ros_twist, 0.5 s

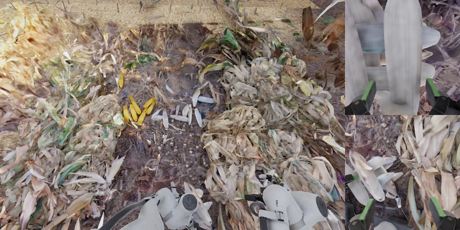R 351 -414 586, 24 37 -90, 10 -93 -36, 90. L 301 -72 394, 6 2 -100, -56 83 -2, 87. Camera 146 -10 1547, 61 4 -79, 6 -100 0

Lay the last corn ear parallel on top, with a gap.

right_twist: {linear: {x: 0.000, y: 0.000, z: 0.000}, angular: {x: 0.00, y: 0.00, z: 0.00}}
right_gripper: {position: 0.090}
left_twist: {linear: {x: 0.075, y: 0.160, z: 0.144}, angular: {x: 0.00, y: 0.00, z: -0.01}}
left_gripper: {position: 0.087}
